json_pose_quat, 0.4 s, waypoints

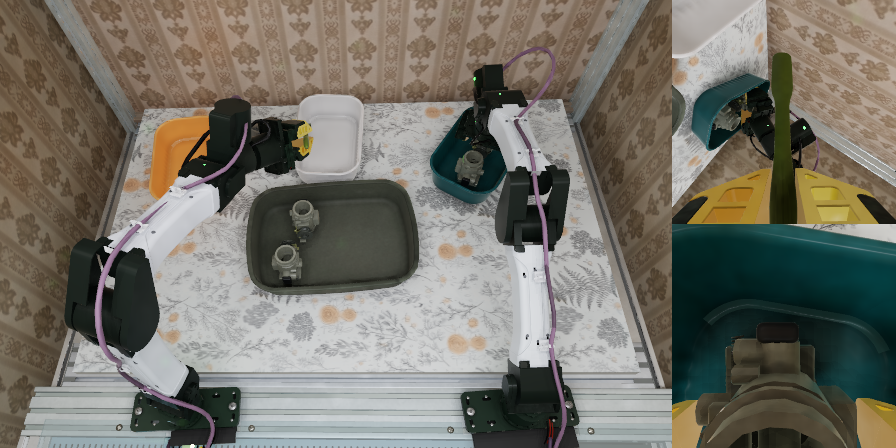R 601 -326 45, 41 -19 -89, -41 -91 0, 75. L 453 75 249, 64 -67 -38, 57 8 82, 12. Camera -154 -19 956, 50 4 -86, 1 -100 -5
{"right": {"position": [0.601, -0.326, 0.045], "rotation": [0.052, 0.951, -0.206, 0.227], "gripper": 0.075}, "left": {"position": [0.453, 0.075, 0.249], "rotation": [0.552, 0.674, 0.486, 0.076], "gripper": 0.012}}

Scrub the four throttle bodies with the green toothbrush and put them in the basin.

{"right": {"position": [0.601, -0.327, 0.050], "rotation": [0.056, 0.950, -0.207, 0.228], "gripper": 0.018}, "left": {"position": [0.453, 0.075, 0.248], "rotation": [0.551, 0.676, 0.483, 0.076], "gripper": 0.000}}
